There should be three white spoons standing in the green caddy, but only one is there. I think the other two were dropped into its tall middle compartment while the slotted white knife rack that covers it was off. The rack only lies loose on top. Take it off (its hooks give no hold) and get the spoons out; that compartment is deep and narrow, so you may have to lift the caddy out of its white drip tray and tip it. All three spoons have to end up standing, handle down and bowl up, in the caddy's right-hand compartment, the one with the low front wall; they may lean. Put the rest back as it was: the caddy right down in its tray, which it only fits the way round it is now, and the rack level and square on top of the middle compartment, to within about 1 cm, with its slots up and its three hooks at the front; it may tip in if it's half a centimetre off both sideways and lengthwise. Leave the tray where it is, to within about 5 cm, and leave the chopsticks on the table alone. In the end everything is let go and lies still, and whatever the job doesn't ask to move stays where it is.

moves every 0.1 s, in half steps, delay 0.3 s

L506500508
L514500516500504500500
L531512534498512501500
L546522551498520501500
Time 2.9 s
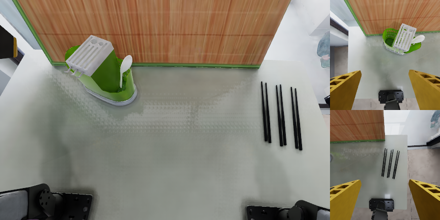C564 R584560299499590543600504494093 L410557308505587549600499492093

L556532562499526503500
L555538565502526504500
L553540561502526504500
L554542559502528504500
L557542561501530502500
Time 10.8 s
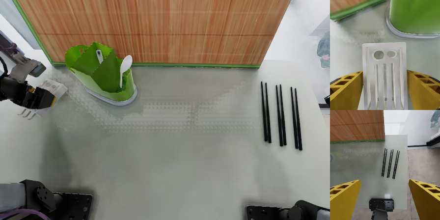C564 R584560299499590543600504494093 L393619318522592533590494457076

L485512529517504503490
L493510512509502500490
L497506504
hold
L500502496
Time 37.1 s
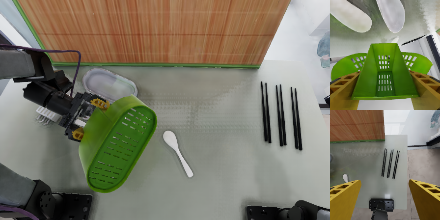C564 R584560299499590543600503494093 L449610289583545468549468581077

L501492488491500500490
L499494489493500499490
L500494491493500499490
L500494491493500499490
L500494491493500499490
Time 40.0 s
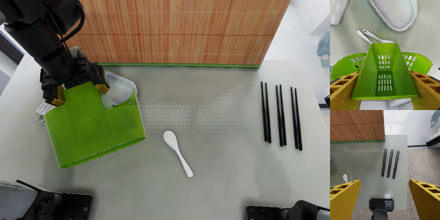C564 R584560299499590543600503494093 L444590301509599492594494534077

L480426584581530517490
L482430584580532516490
L483436581577532515490
L484436585578530512490
L484432589581530508490
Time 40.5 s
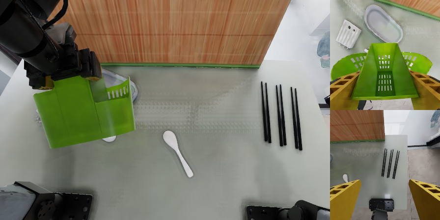C564 R584560299499590543600503494093 L441581307503598520598493516077

L483426592584528505490
L484422594587528501490
L490418593587528497490
L497416592590530493490
L499412593590530489490
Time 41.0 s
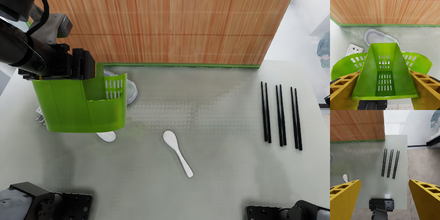C564 R584560299499590543600503494093 L438578312508590543600494493077

L502412594593530487490
L502408594594530485490
L505410590596530484490
L505410590598530483490
L507414585598528483490
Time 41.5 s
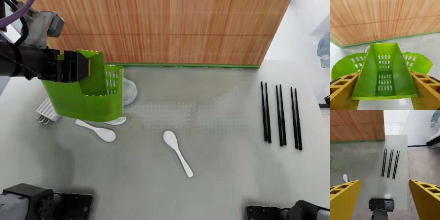C564 R584560299499590543600503494093 L435580319523576561596491475077

L506416579598526483490
L505422568589520487490
L504430560581514493490
L505424553570508498490
L501430546563504502490
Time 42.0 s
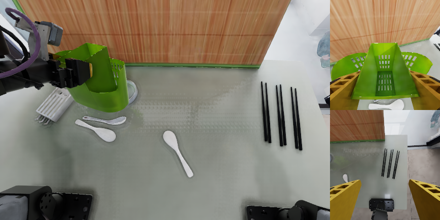C564 R584560299499590543600503494093 L435587326542555572590486459077

L497432541556500502490
L494440538553498504490
L492438535548496504490
L490436536546494505490
L489438534546494503490
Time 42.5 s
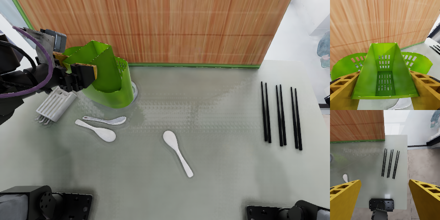C564 R584560299499590543600503494093 L436591329549544575586487451077

L491444533544494504490
L490444531542494505490
L489448529539494504490
L489452527539494504490
L489454527537492503490
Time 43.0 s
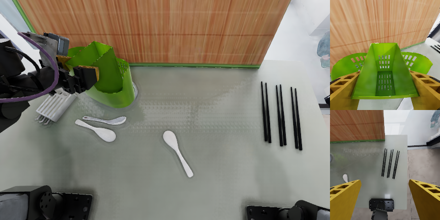C564 R584560299499590543600503494093 L437592330550541576586489450077

L488452526537492503490
L488452526535492504490
L487450524533492504490
L487450524532490503490
L487450524532490503490
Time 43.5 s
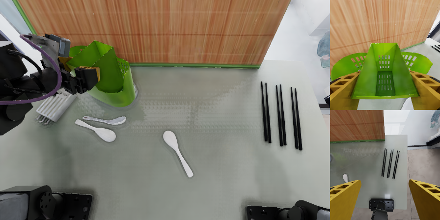C564 R584560299499590543600503494093 L437593331551538577585490449077

L487450524532490503490
L487450524532490503490
L487450524530490504490
L487450524530490504490
L487450524530490504490
L487450524530490504490
L487450524530490504490
L487450524530490504490
L487450524530492504490
L490450522528494503490
L494450520527496501490
L496450520527498501490
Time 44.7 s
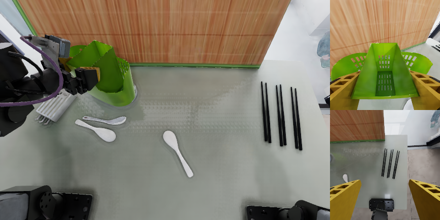C564 R584560299499590543600503494093 L436593331549537579586492450077

L497450517527498501490
L498448519524498500490
L498448519524498500490
L498448519524498500490
L498448519524498500490
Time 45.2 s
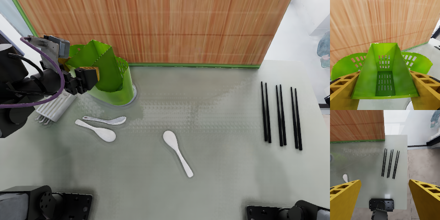C564 R584560299499590543600503494093 L436593331548537580587493451077

L498448519524498500490
L498448519524498500490
L498448519524498500490
L499450516524500500490
L500452515522500501490
L501458513520502500490
L502464510517502499490
L502464508515502500490
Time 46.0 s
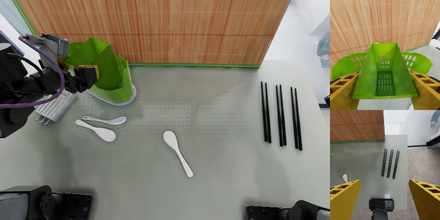C564 R584560299499590543600503494093 L435592332547534581588495452077

L502466508515502500490
L502468508513502500490
L502468508513502500490
L502468508513502500490
L502468508513502500490
L502468508513502500490
L502468508513502500490
L501470506513502499490
L503476505511502499490
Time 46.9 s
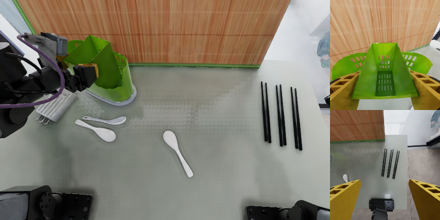C564 R584560299499590543600503494093 L435591333547533582588496452077

L502480504506502499490
L503486501
L503488501
L503488501
L504492503499502503490
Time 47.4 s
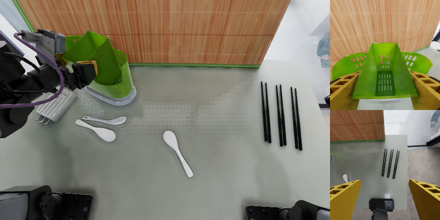C564 R584560299499590543600503494093 L435589334547530583588498452077

L505496506495502504490
L508504512488502508490
L509516515480502509490
L507532514476500511490
L509552509475500512490
L507566501476500511490
L504566500482500508490
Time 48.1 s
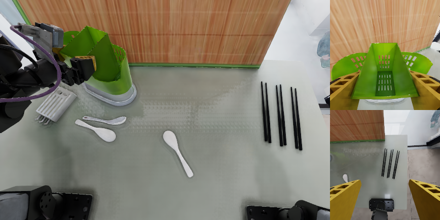C564 R584560299499590543600503494093 L435586336546530583588499452077

L507556506489502505490
L509552509493502503490
L508548503500502500490
L506546495504502498490
L503542488505502497490
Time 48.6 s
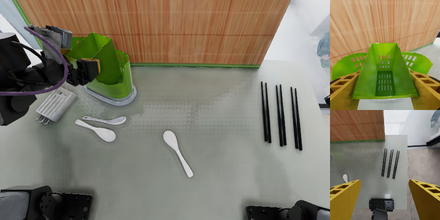C564 R584560299499590543600503494093 L436592337545538581588497453077

L502542486505502496490
L500542482502502495490
L502542481500504496490
L500544482497504495490
L500546482496504495490
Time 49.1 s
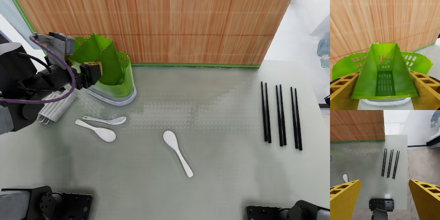C564 R584560299499590543600503494093 L436594337545531584588501452077

L501544484494502496490
L502542486490502498490
L503542488488502499490
L504542489487502500490
L504542489487502500490
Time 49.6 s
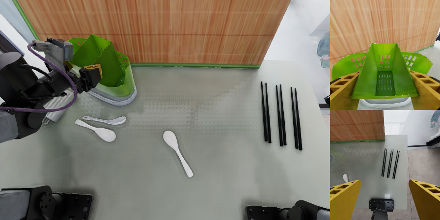C564 R584560299499590543600503494093 L435595336546524585588501452077

L504542489487502500490
L504542489487502500490
L504542489487502500517
L503542488487502500517
L503540488487502500516
L504530489489502501500
L502526490491502500500
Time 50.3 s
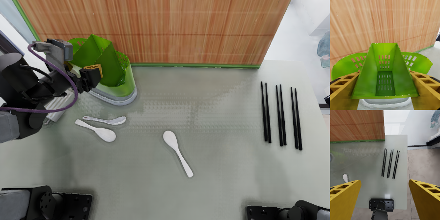C564 R584560299499590543600503494093 L435595336546524585588501452085

L503522492491502500500
L503520492491502500500
L503520492491502500500
L503520492491502500500
L503518492491502500500
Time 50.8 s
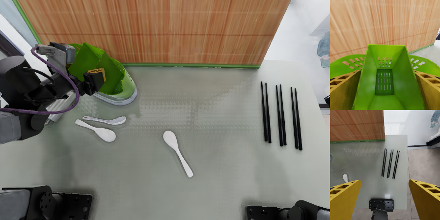C564 R584560299499590543600503494093 L435598336546525585588500452093

L503518492491502500500
L503518492491502500500
L503520492491502500500
L503520492491502500500
L503518492491502500500
L501518493491502500500
L501518493491502500500
L501518493491502500500
L501518493491502500500
L501520493492500502500
L499520494492500502500
L499520494492500502500
L499520494492500502500
L499520494492500502500
L499520494492500502500
L499518494492500502500
L500518496494500501500
L500512496
L499510498
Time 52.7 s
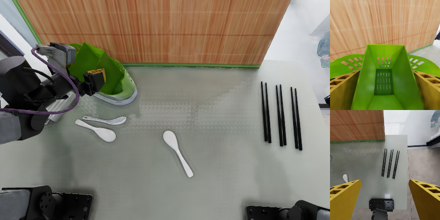C564 R584560299499590543600503494093 L436598335547526584587500451093

L499506498
L500504500
hold
L498492496
L497482495
L492458484
L487432477
L485412467498498501500
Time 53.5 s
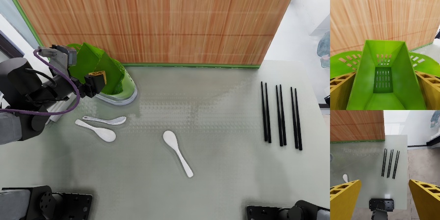C564 R584560299499590543600503494093 L436600335547528584587499451093

L484408461494496501500
L495434460478490501500
L503464459465484501500
L511496457453478502500
L516510455446472503500
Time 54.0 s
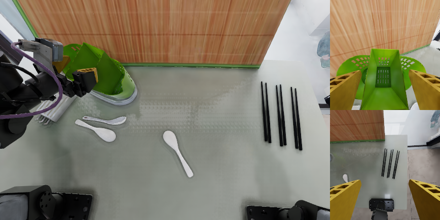C564 R584560299499590543600503494093 L434589329545529584588498453093

L518512454447468505500
L516508453450464506500
L517508452451460508500
L519508451452458507500
L524512451453456509500
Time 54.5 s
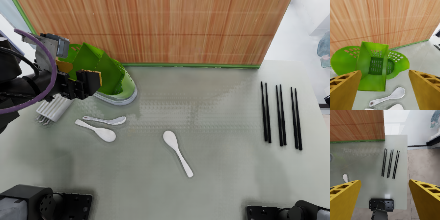C564 R584560299499590543600503494093 L440588321539552576591489460093

L525522451451454509500
L528526452452454511500
L530522451455454512500
L533520452458454513496
L537518452458454513500
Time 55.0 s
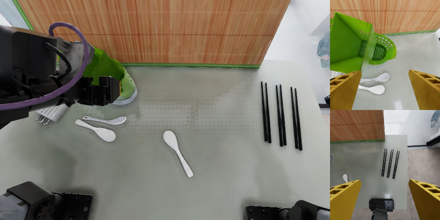C564 R584560299499590543600503494093 L451593311527575560596484477093

L539520451458454513487
L541520450460454514489
L518510463473462513494
L520510462473464513500
L526512461468464513500
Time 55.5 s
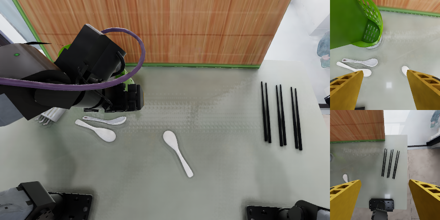C564 R584560299499590543600503494093 L465600302513591538599487499082

L546518456462464513500
L552526447456464514500
L546524443453464513500
L542522443451464514500
L537518443451464514500
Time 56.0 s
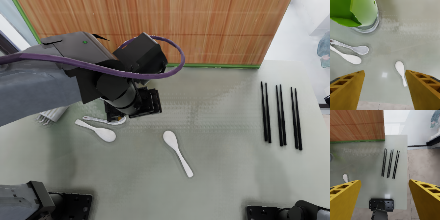C564 R584560299499590543600503494093 L475605297503598521598493518079

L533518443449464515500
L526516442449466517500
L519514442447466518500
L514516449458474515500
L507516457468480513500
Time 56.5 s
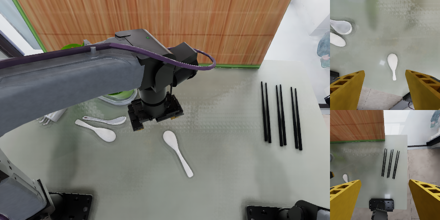C564 R584560299499590543600503494093 L487612292499600495593503536079

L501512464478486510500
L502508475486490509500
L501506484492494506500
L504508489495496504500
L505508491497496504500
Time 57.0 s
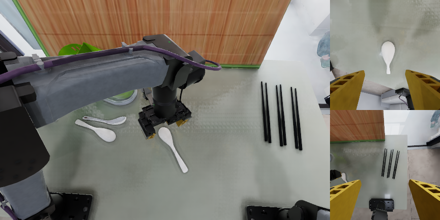C564 R584560299499590543600503494093 L492618288499597477589512545079

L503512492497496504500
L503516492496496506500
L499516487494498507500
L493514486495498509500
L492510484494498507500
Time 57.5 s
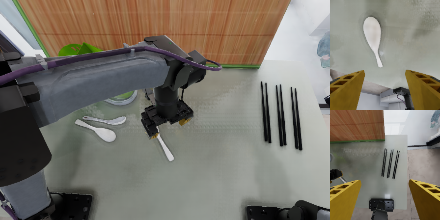C564 R584560299499590543600503494093 L495619289502598478589508546079

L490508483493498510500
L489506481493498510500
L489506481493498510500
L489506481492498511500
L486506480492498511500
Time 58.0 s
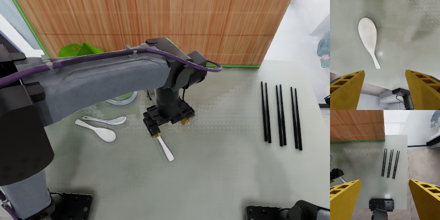C564 R584560299499590543600503494093 L496620290504598479589506546079

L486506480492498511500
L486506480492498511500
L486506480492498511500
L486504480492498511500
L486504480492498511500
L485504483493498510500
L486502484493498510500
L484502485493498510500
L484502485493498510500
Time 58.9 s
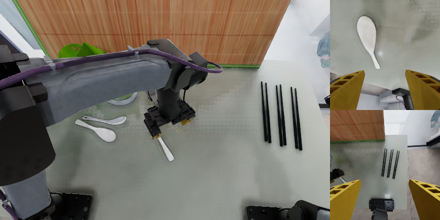C564 R584560299499590543600503494093 L496620289504598479589506546079

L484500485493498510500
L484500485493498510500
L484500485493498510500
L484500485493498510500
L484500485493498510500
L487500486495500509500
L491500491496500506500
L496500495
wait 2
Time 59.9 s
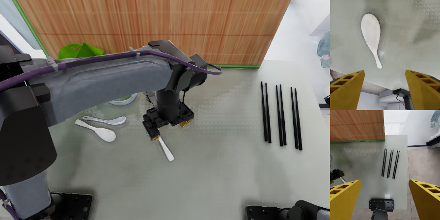C564 R584560299499590543600503494093 L495621288501597477588510547079

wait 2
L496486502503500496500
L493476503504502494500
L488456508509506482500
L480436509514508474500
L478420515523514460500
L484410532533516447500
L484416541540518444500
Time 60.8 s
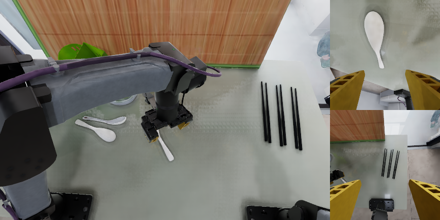C564 R584560299499590543600503494093 L493621286499597475588513546079

L485424543544520444500
L484428545548524447500
L484426547551524449500
L482424552557524451500
L479426554560524454500
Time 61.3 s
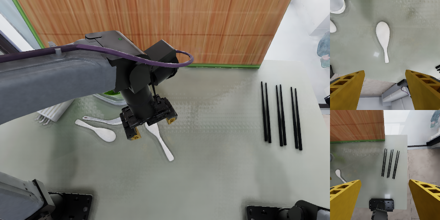C564 R584560299499590543600503494093 L484609287518597487591489541079

L474426554563526460500
L475424556566526462500
L473424557570526465500
L471424556572524469500
L471424556574524474500
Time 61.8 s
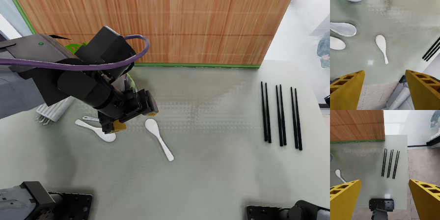C564 R584560299499590543600503494093 L474601290536593506589463526079

L472424557578524477500
L472424557579522481500
L470424558579522485500
L470422558581520489500
L470420558583520492500
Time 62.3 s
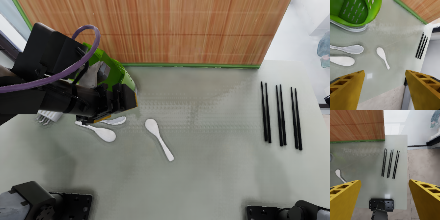C564 R584560299499590543600503494093 L464595295547583528586449505079

L469422556584518496500
L468420555586518500500
L470420554588516503500
L472418553587516508500
L472416553588514510500
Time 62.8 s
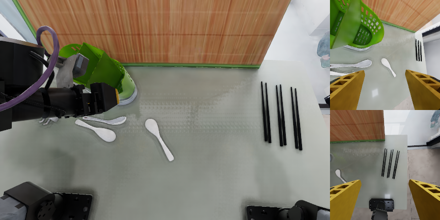C564 R584560299499590543600503494093 L455591300551571549585450484079

L472414553587512512500
L470414549589512516510
L471412547588510518510
L468412546590508522510
L468410546589508525505
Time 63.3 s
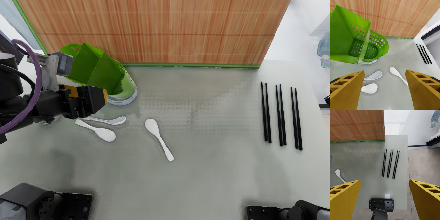C564 R584560299499590543600503494093 L447589305549557566587464466081

L459410550587506526500
L453408551584504525500
L454422557573504519500
L463438557560508514500
L470448554549508510500
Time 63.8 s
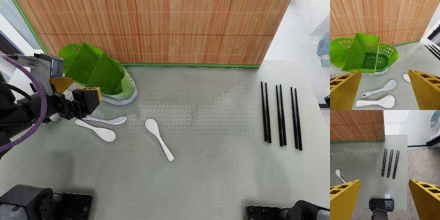C564 R584560299499590543600503494093 L440588311544542579589487457093

L477454546543510507500
L487446533541508507500
L495438527544508508500
L500444524541506507500
L499454522538504506500
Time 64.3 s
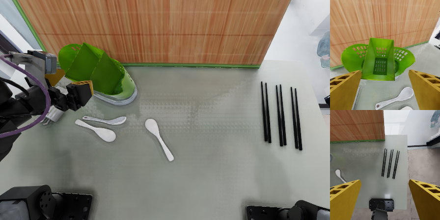C564 R584560299499590543600503494093 L432591319542536583590495456093

L499456521536504507500
L500450518536504507500
L500452518534504506500
L500458515532504507500
L500458513532502507500
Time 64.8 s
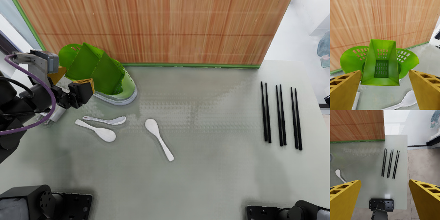C564 R584560299499590543600503494093 L432593322544532584589497455093

L499452512532502507500
L497444512534502506500
L497444512532502507500
L496446511532502507500
L498446510532502507500
